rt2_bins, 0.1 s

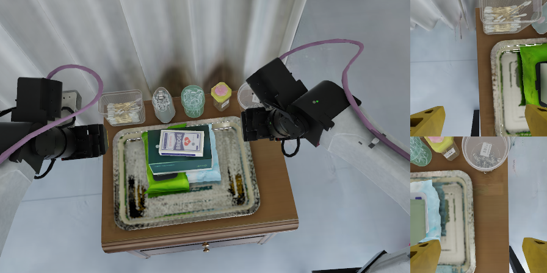R 328 -122 183, 38 5 -92, 5 -100 -4, 76. L 318 279 190, 40 -1 -92, 2 -100 3, 75. Camera 16 26 847, 41 -1 -91, -7 -100 -2

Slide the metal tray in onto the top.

0 128 128 128 128 129 128 49 128 128 128 128 128 128 50
